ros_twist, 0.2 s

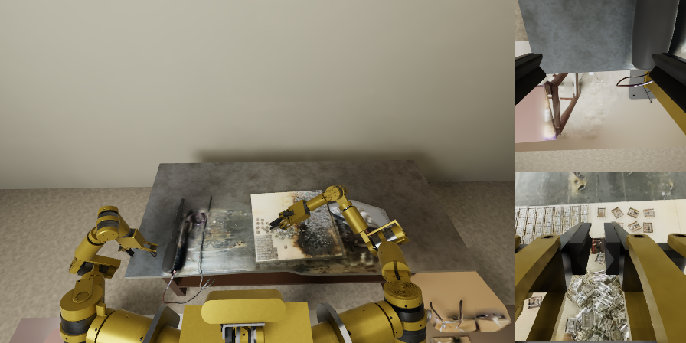R 496 -125 101, 0 66 -75, 100 2 1, 12. L 345 482 129, 0 0 -100, -4 -100 0, 91. Camera -122 -19 1255, 65 -2 -76, -3 -100 1

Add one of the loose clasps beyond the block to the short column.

right_twist: {linear: {x: -0.191, y: -0.028, z: -0.038}, angular: {x: 0.37, y: 0.06, z: 0.20}}
right_gripper: {position: 0.000}
left_twist: {linear: {x: 0.000, y: 0.000, z: 0.000}, angular: {x: 0.00, y: 0.00, z: 0.00}}
left_gripper: {position: 0.091}
